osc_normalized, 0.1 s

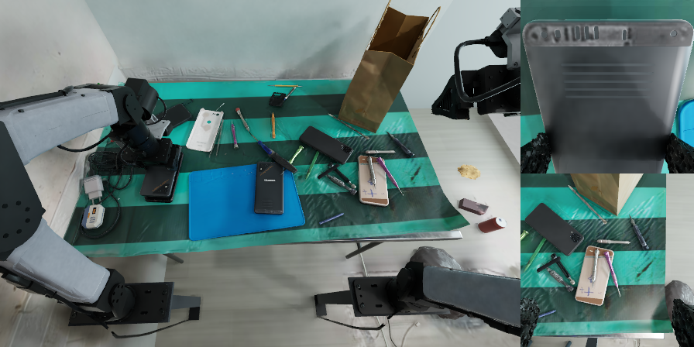R 283 -353 309, 48 0 -88, 2 -100 2, 94. L 326 267 50, 4 -1 -100, -9 -100 0, 79. Camera -5 14 609, 48 -3 -88, -3 -100 1

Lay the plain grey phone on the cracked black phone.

[0.000, 0.000, 0.000, 0.000, 0.000, 0.000, -1.00, -0.001, 0.000, -0.007, 0.000, 0.000, 0.000, 0.17]
